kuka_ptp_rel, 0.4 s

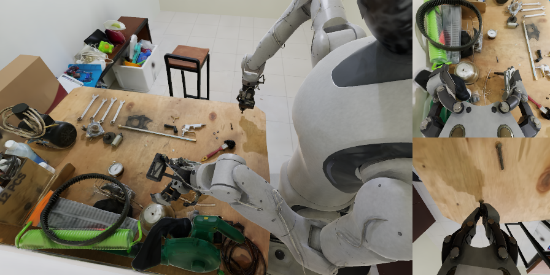R joints -97 16 55 -114 -58 -30 10, 216 -390 48, 3 26 -97, 99 -12 0, 4. L joints 81 -89 -72 -123 95 12 -67, 479 137 228, 83 -8 -56, -9 -100 1, 120. Camera 304 355 812, 9 -57 -82, -99 -15 0

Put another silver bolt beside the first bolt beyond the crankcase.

R: PTP_REL {A1 -0.07, A2 -8.24, A3 7.65, A4 1.48, A5 7.66, A6 -5.15, A7 11.03}
R: GRIP(0.0)
L: GRIP(120.6)
